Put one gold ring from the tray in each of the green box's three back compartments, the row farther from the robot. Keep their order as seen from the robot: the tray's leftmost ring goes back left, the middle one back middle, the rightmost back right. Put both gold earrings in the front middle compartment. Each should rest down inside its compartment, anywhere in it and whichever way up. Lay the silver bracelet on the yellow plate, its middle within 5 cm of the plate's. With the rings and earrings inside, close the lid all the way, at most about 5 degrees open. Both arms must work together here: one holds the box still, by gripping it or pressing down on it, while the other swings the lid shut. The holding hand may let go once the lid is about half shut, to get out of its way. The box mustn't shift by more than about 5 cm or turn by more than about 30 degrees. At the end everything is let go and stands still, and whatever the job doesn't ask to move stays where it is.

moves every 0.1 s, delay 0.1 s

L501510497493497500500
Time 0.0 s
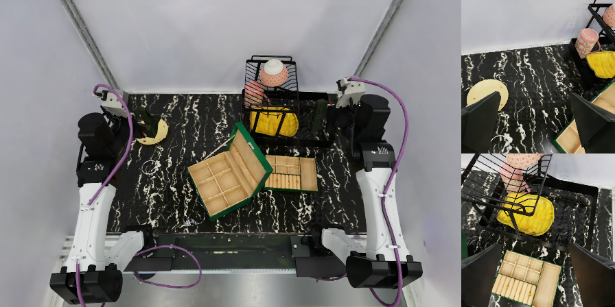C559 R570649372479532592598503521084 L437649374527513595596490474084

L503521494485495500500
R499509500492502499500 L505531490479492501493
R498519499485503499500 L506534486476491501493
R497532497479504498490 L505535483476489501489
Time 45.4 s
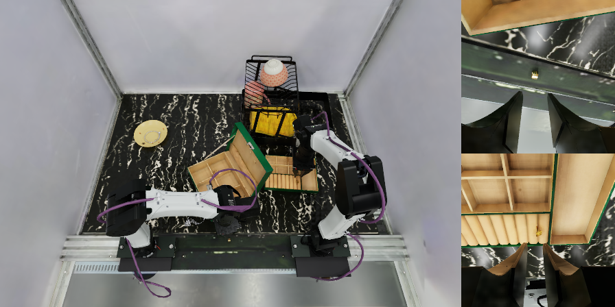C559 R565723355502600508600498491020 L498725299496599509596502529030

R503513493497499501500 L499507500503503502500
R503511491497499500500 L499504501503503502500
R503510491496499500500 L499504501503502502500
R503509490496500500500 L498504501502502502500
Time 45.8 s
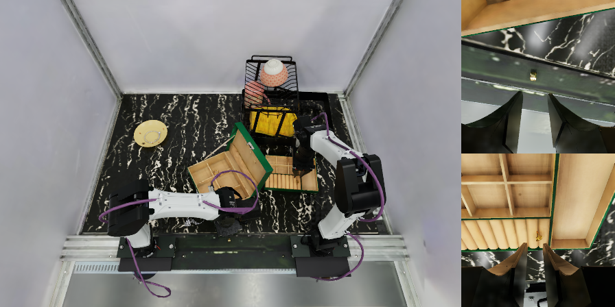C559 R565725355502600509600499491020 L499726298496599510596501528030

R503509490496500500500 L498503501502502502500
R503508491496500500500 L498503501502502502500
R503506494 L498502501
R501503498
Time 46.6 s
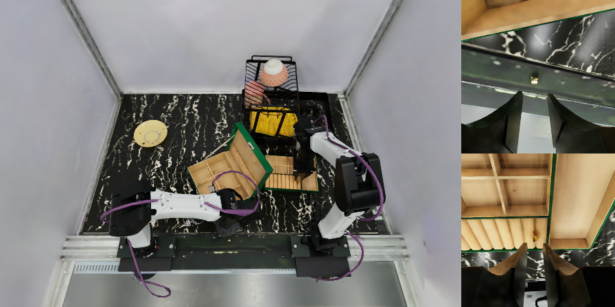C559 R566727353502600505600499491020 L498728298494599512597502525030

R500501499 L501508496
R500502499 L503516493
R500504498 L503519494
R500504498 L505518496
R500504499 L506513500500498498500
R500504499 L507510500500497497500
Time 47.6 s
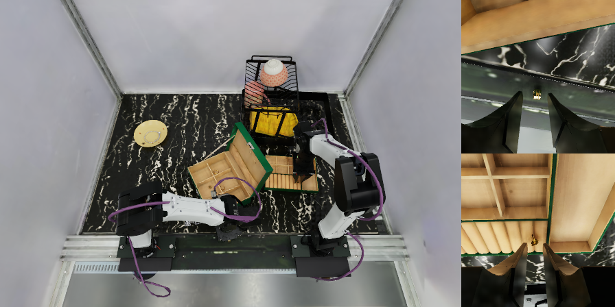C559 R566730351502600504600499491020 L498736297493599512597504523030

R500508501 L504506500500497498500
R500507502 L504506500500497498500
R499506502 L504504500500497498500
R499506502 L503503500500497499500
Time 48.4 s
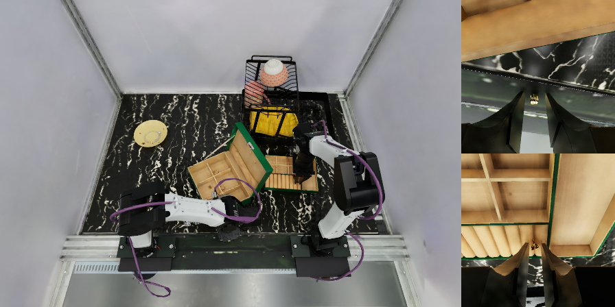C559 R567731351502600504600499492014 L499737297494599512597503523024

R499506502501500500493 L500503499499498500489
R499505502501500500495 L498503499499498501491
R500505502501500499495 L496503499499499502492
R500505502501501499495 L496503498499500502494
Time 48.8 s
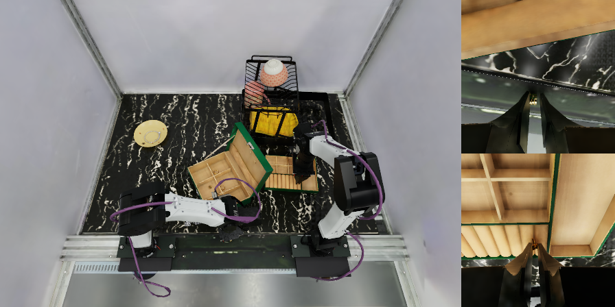C559 R566731351501600504600499492007 L500737297497599513597500525009

R500505502501501499495 L495503498499500502495
R501505502501501499504 L494503498
R501505502 L495503498499500502495
R501505502 L495502498499500502495
R500502502 L495499498499500502504
R500498502 L495496498
R501491502 L495490498
R501485502 L495484498
R501475502 L495474498
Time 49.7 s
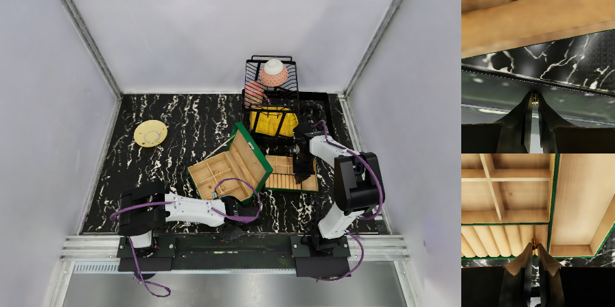C559 R566731351501600504600499492007 L500737297497599513597500526006

R500466503 L496465499
R500455505 L503454500
R500449507504501500500 L509445500500501496500
R500458504503501500500 L509453500500501495500
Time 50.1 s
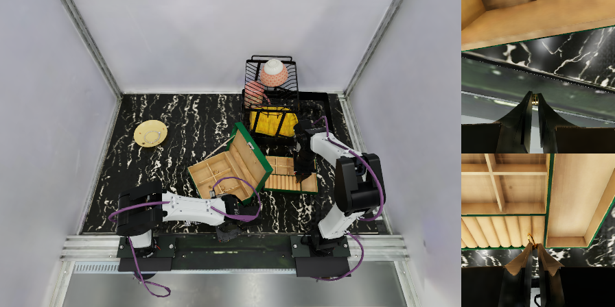C559 R566725351501600503600499492007 L497733297491599512596506526006

R500471500 L506465500500501496500
R500483498 L502478500
R500487499 L504482500500501497500
R500487502 L507482500500501495500
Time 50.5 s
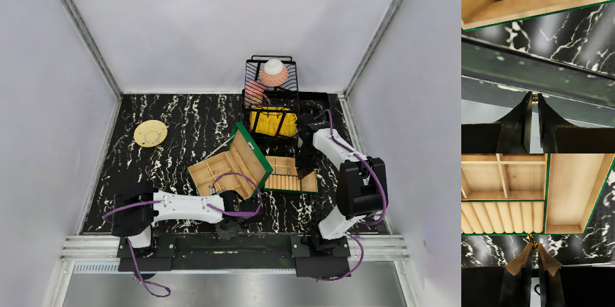C559 R566720351502600503600499492007 L497727297491599512596506526006

R500488504503500500500 L508482500500501495500
R500490504504500500500 L509483501500500495500
R500494503 L507487500500500496500
R500498502 L503494500
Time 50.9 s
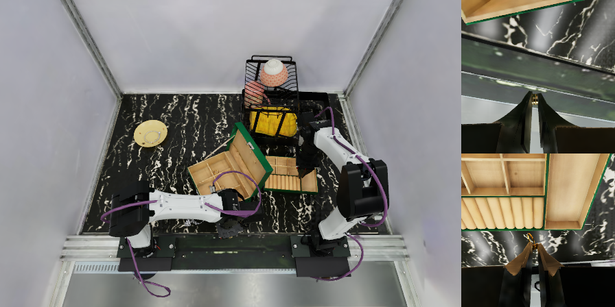C559 R566717351501600505600499492007 L499724297494599512596503526006

hold
R500502501 L499502499
R500502501
R500502501
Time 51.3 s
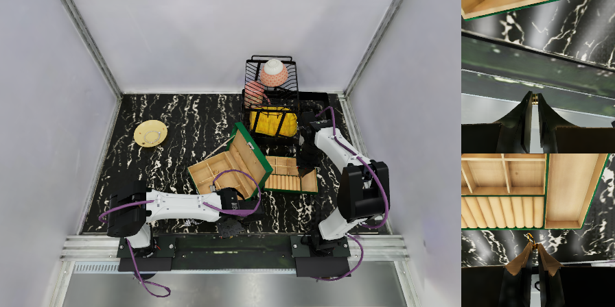C559 R566716352501600505600499492007 L500722297495599512597502526006

R500502501
R500502501
R500502501
R500502501
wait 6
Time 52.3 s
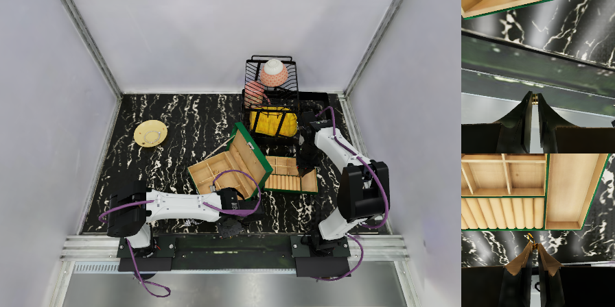C559 R566716352501600506600500492007 L500722297495599512597502526006

hold
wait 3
L495495511501500501500
L490490521502500501500
L485486533503500502500
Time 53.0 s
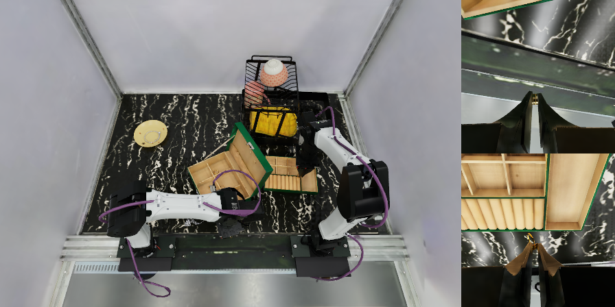C559 R566716352501600506600499492007 L499722297495599512597502526006

L481482542505500502500
L480479544506501501500
L481479546506503501500
L481481547506503501500
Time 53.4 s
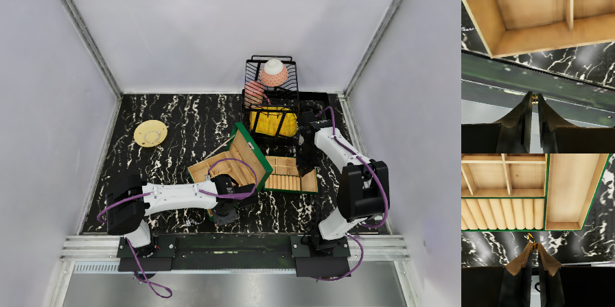C559 R566716352501600506600499492007 L494721308492599512596504528006

L482483547506503501500
L483488548506503501500
L484492548505504501500
L486494548505504500500
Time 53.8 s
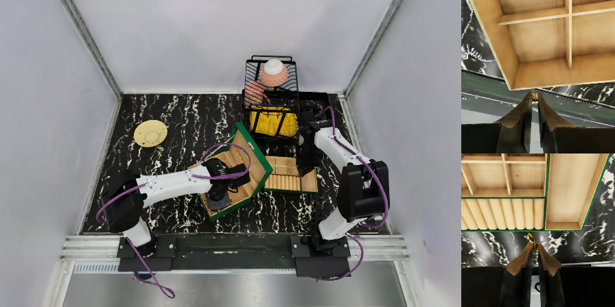C559 R566716352501600506600499492007 L488719320489598514595506529006

L487500549502504501500
L488506549500503501500
L490510548498503501500
L494520539499503500500
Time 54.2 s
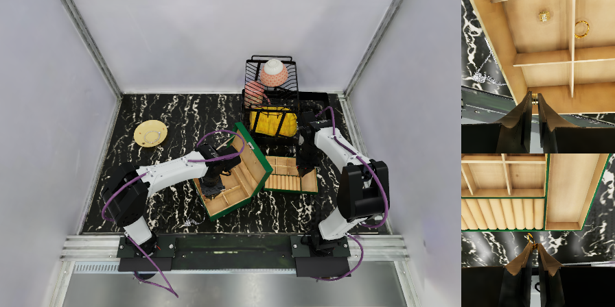C559 R566716352501600506600499492007 L482721333486598511595510529006

L498526530499504499500
L503528520501504498500
L503529513501503498500
R494490491504499499500 L501524509
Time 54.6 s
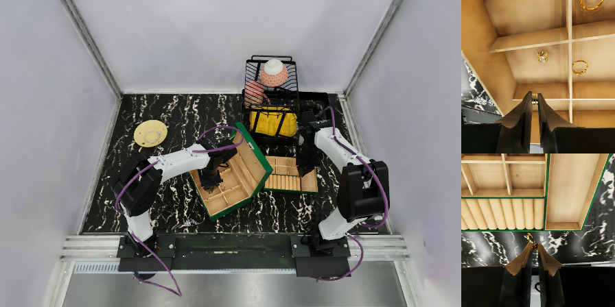C559 R566716352501600506600499492007 L480729340485598509595512527006

R487479482509498499500 L501519507
R488479483509498499500 L502511508502500498500
R485472479513499501500 L501506507502500498517
R486473476513501501500 L500503505501500498517
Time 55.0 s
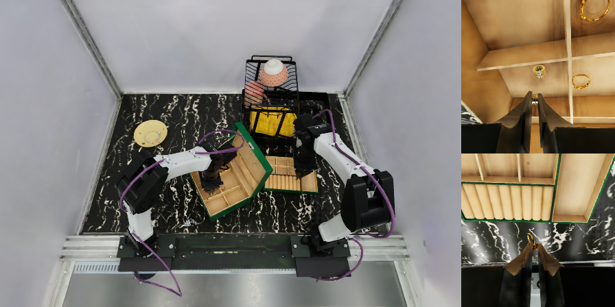C559 R563712349500599513600501495007 L480734341485598510596512526007

R483475468512501502500 L499502504501500499514
R486479474510501501500 L498502503
R485479476510503502500 L498500503
R484481475510504501500 L499498503
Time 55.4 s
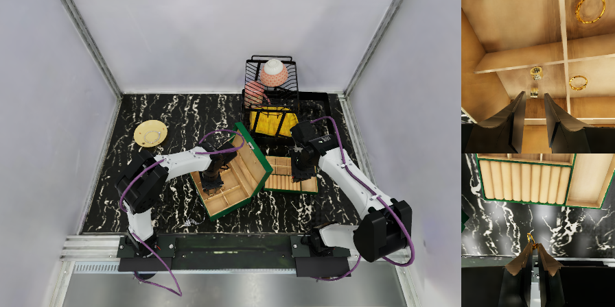C559 R557704341495597526600505498007 L481734341486599510596511526022

R479480470511503501500 L499497502
R486483476509503501500 L500496501
R484485480509505500500 L500489501501499499500
R480489483508506498500 L501481500501498498500
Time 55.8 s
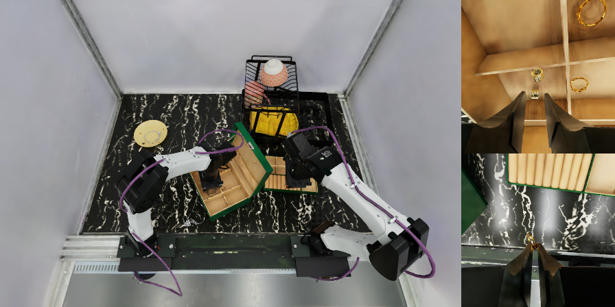C559 R549698333491593535600509501007 L480734342486599510596511526022

R471488481509505497500 L501474500501497497500
R478488488508505499500 L502474501502497496500
R477487496509508499500 L501466506503496494500
R471487500509508499500 L498460510504495493500
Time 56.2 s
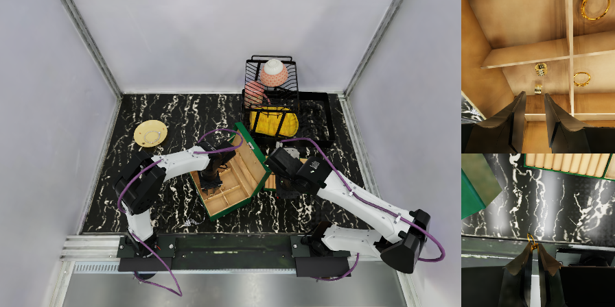C559 R541698325492592538600506504007 L480732341487599509596511526022

R461488498510506498500 L496455512504494492500
R469489500508505499500 L497462510504495493500
R471493506507506498500 L491467513503496494512
R469496509506506497500 L484472516503496494512
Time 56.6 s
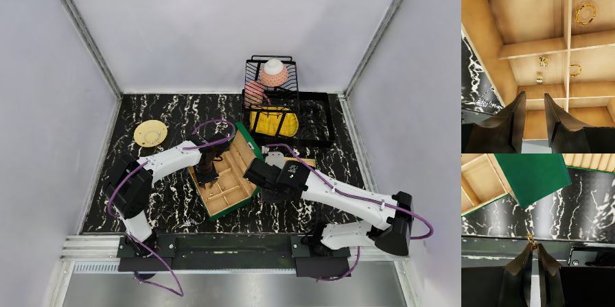C559 R530698322496591541600503504007 L478724344492599512595504532024

R461499510505504496500 L478472522503495493509
R468499507504502497500 L484474519504497494500
R472504512502502496500 L484474518505497491508
R473507517500501496500 L483475518505497490508
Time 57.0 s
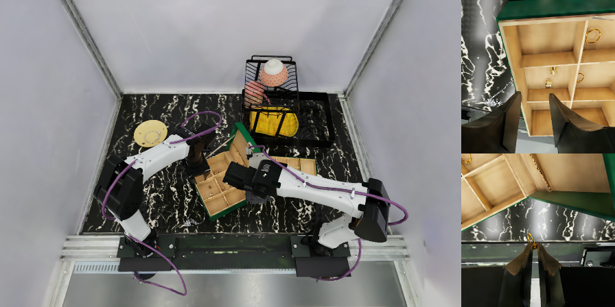C559 R520701323503592540600496502007 L471720349494599511592501539035

R468514521497500494500 L478475522505496487506
R475512517498499495500 L482479519505496490500
R477514519495498495500 L489491513505499491500
R477514520493497495500 L495501508504501493500
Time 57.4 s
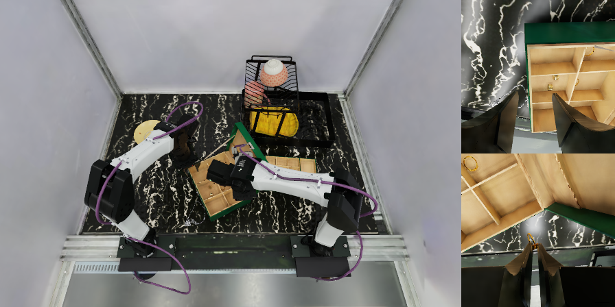C559 R512708327511593536599488502007 L463715355501599513589493546041

R473519524490497494500 L495508507504501493500
R481517518491496494500 L496505508504501494500
R489522511493495493500 L499507509505500495500
R492524508495494493500 L503509509506501496500
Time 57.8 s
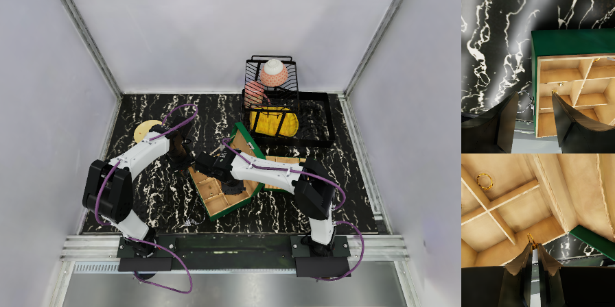C559 R505716334517595528598482503007 L460719355505599512588490546041

R492519508497495495500 L505509507505501496500
R494522507499495496500 L504511507505501497500
R498520506502496498500 L504513508505501497500
R498515507503496500500 L504512507504501497500
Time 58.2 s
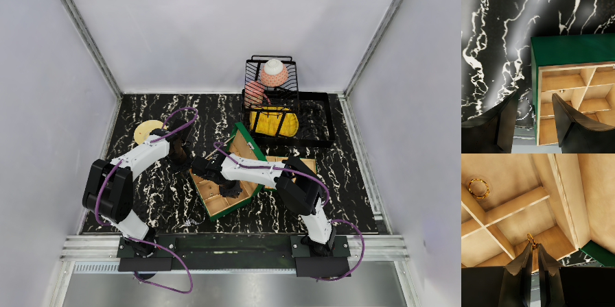C559 R504725335523594524596475508007 L460723355506599514588488545041

R502516506502497499500 L503509507503501498500
R503511505502498498514 L504504508503500498494
R503506504502498498514 L503501507503500498494
R503500504502498498512 L502500505502500499489
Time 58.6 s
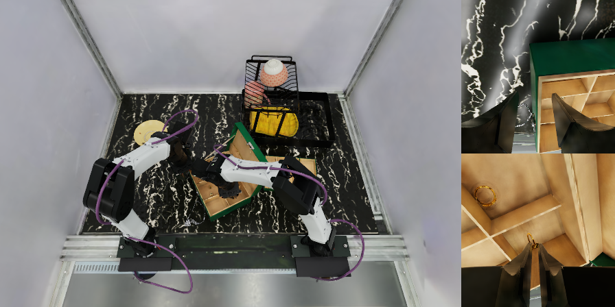C559 R503729335521594525597476509014 L460726355507599515589487545038

R504497503502498498500 L502500504502500499489
R504482501502498499500 L502499504501500499489
R503467499 L502499503501500499489
R504453498504499502500 L501500502501500499489
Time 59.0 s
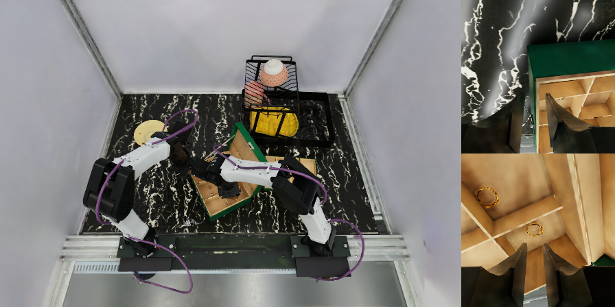C559 R503729335521594525597476510020 L461726356508598516588486544024

R503440499506499505500 L501499502501500499489
R504436499507499507500 L500500501500500499491
R507433499509499509500 L500500500500500500493
R509436499511500509500 L500500499500500500494
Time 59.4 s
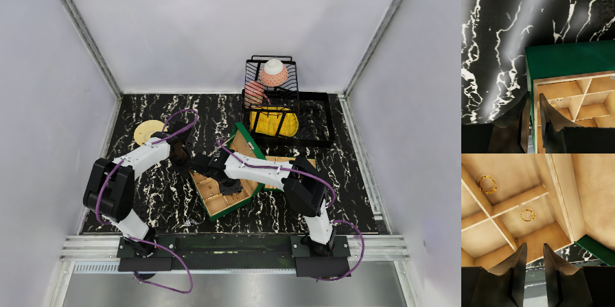C559 R503718335517595527598480509020 L461726357508598517588485544009

R513437498512501509500 L500500499500500500495
R511452499511501506500 L500500499500500500495
R514454502511501506494 L500500499500500500495
R516453505512501506494 L500500499500500500504
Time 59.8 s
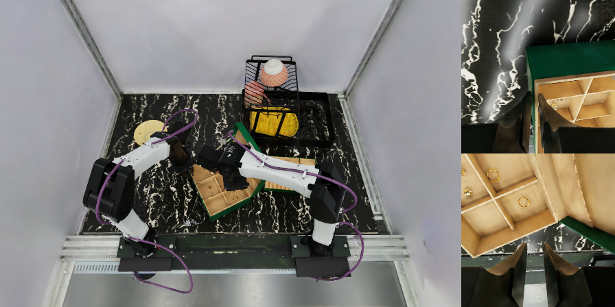C559 R506704334509594533599487508020 L461726357508598517588485544008

R519447507513502508494
R517453507512501507500
R521453512511501507500
R523454516509501506500
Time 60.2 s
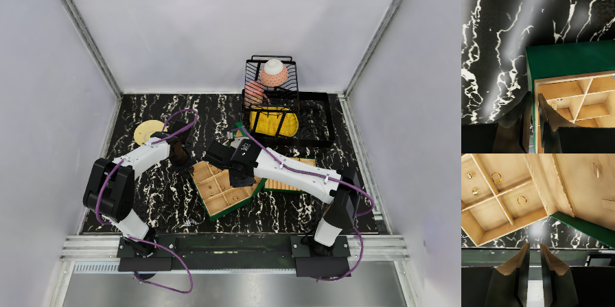C559 R509693333503592540600494507014 L461726357508598517588485544008

R527451521509500506500
R522456517508500505500
R524458517506497504495
R526460518504496503495
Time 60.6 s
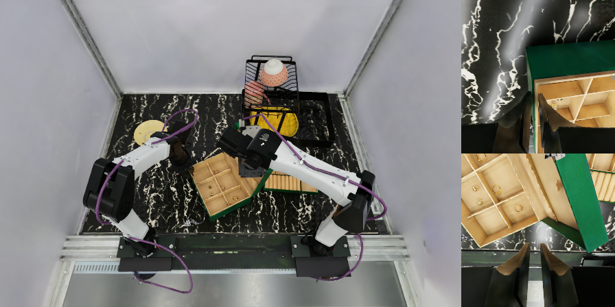C559 R515685338499590544600499504014 L461726357508598517588485544008

R530460521502495503500
R524466516502496503500
R527475513497493501500
R531486512492492499500
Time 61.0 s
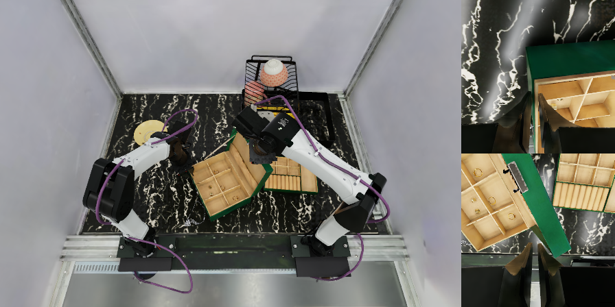C559 R523676346498590545600501503007 L461726357509598517588485544008

R534491514488491498500
R533506516486491497495
R524518511485489497495
R518524507486489497500
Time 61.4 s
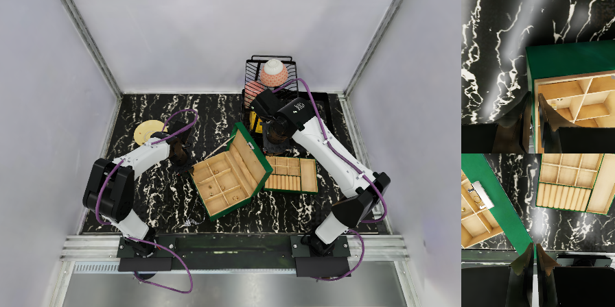C559 R534676352499594535600499505002 L461726357509598517588485544008

R512521503489490498500
R505521500493492499500
R500519500496494500500
R497518500498495501500
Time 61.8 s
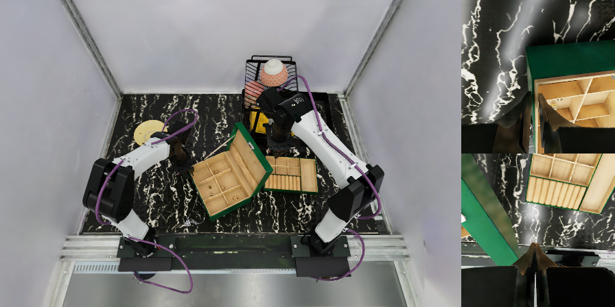C559 R538683353500597523599497511000 L461726357509598517588485544008

R496514503500496502500
R495511504502497503500
R496508505502498503500
R496507504502498503500
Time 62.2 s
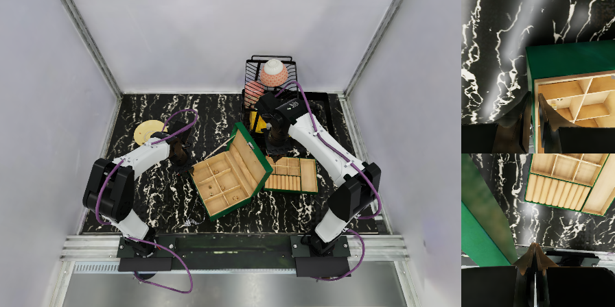C559 R537688353500598520599497514000 L461726357509598517588485544008

R496505504503498503500
R497506503502498502500
R498503503502498502500
R498499503503498502500
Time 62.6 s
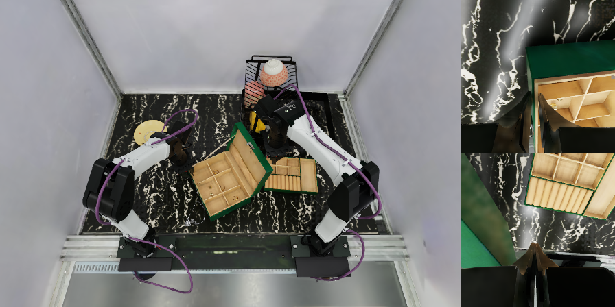C559 R537691353500598520599497514000 L461726357509598517588485544008

R498498502503498502500
R499498501502499502500
R499497501
R499497501
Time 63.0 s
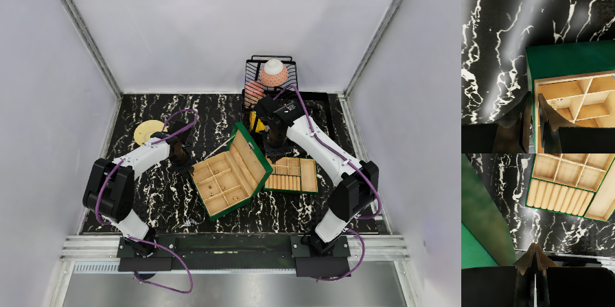C559 R536692354499598520599498514000 L461726357509598517588485544008

R500497501
R500497500
R501496500
R501496500
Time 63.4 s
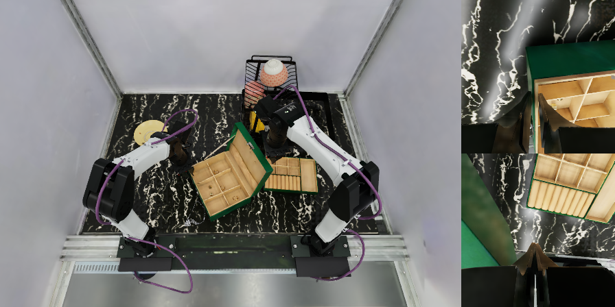C559 R536692354498598521599499515000 L461726357509598517588485544008

R501498500
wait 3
R493498497 L500501500
R487496493 L500503500
R475491487 L500503500
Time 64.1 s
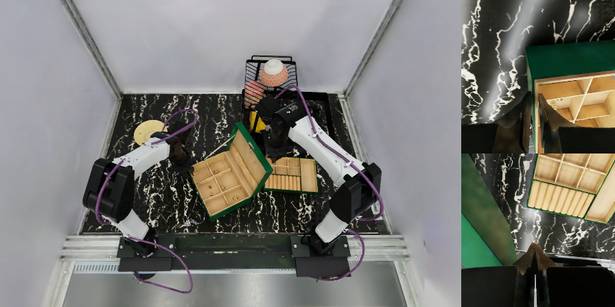C559 R536691354497597522599499515000 L461726357509598517588485544008

R465486482 L500503500
R468486485 L500503500
R466487484499503500500 L500503500
R465491482498505499500 L500503500
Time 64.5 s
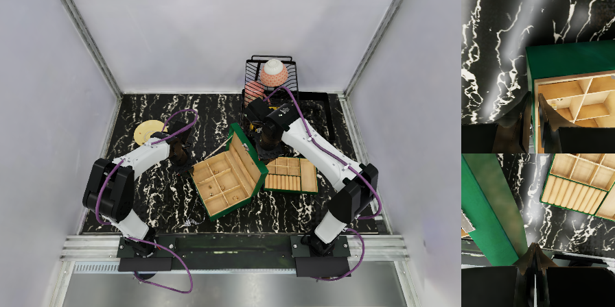C559 R528687349495597524598500518000 L461726357509598517588484544008

R464491482498504499500 L500503500
R460493480498504499500 L500503500
R460496480499505499500 L500503500
R464498482499505499500 L500503500
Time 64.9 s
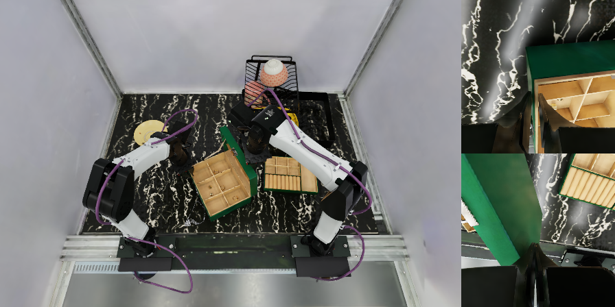C559 R517684344495597523598501519000 L461726357509598517588484544008

R462502481499505499500 L500503500
R462505481500506499500 L500503500
R469505485500506498500 L500503500
R469509485500505499500 L500503500
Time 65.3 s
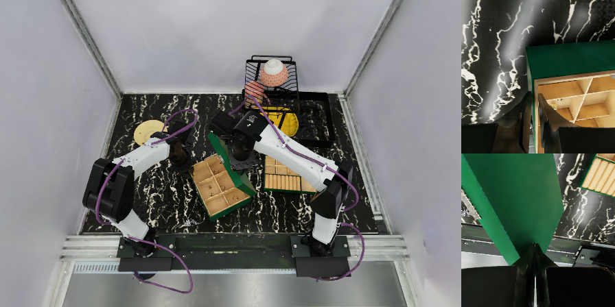C559 R506685338495597522598501518000 L461726357509598517588484544008

R471511487500505499500 L500503500
R475511489501505498500 L500503500
R476511491501504499500 L500503500
R482508496502503499500 L500501500500500500529
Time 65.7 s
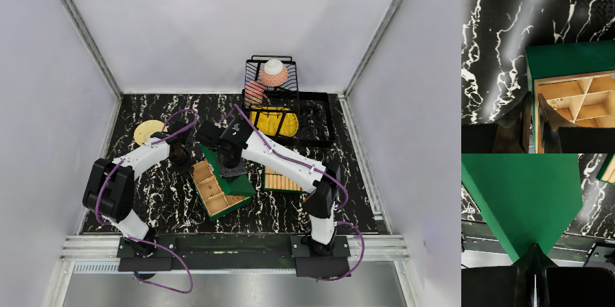C559 R499688333495598520599501517000 L461726357509598517588484544008

R486505500503503499500 L500500500500500500529
R488504501503503500500 L499487501500500500527
R488504501503503499500 L500472505501500500505
R487506500503502499500 L490462508502500499508
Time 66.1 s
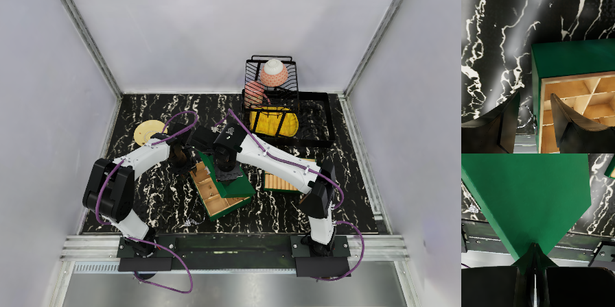C559 R497689332496598520599501515000 L460727354507599514589487545038

R486508500503502499500 L481452513505500498506
R487507500503502499500 L478455514506500498500
R485510499503502499500 L471460510504502499519
R483513498503502499500 L469464509503504500519
